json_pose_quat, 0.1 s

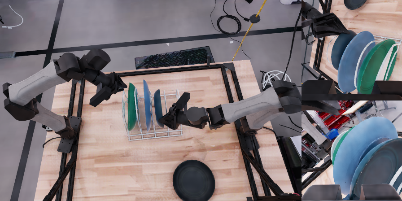R 4 -35 184, 35 90 -27, 75 -44 -49, 5. L 120 120 306, -16 -61 -78, -27 78 -56, 19. Camera -298 -56 1028, 43 7 -90, 0 -100 -8
{"right": {"position": [0.004, -0.035, 0.184], "rotation": [0.460, -0.754, -0.262, -0.390], "gripper": 0.005}, "left": {"position": [0.120, 0.120, 0.306], "rotation": [0.118, 0.106, -0.937, 0.313], "gripper": 0.019}}

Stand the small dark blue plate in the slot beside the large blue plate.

{"right": {"position": [0.001, -0.030, 0.167], "rotation": [0.465, -0.760, -0.256, -0.375], "gripper": 0.000}, "left": {"rotation": [0.119, 0.107, -0.936, 0.312]}}
